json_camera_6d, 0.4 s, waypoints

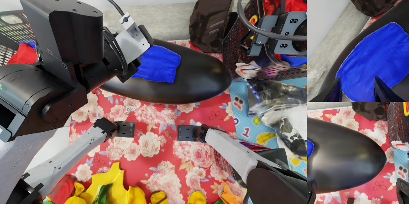R 279 -150 265, 2 -34 94, 100 3 -1, 98. L -60 -151 310, 37 -59 71, 61 73 30, 40. Camera 738, -1 -14 -99
{"right": {"position": [0.279, -0.150, 0.265], "rotation": [0.027, -0.941, -0.338, 0.999, 0.033, -0.013], "gripper": 0.098}, "left": {"position": [-0.060, -0.151, 0.310], "rotation": [0.702, -0.326, -0.633, 0.610, 0.735, 0.297], "gripper": 0.040}}

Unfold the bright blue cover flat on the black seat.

{"right": {"position": [0.279, -0.149, 0.265], "rotation": [0.027, -0.941, -0.338, 0.999, 0.033, -0.013], "gripper": 0.098}, "left": {"position": [-0.072, -0.152, 0.312], "rotation": [0.652, -0.480, -0.587, 0.704, 0.671, 0.233], "gripper": 0.040}}
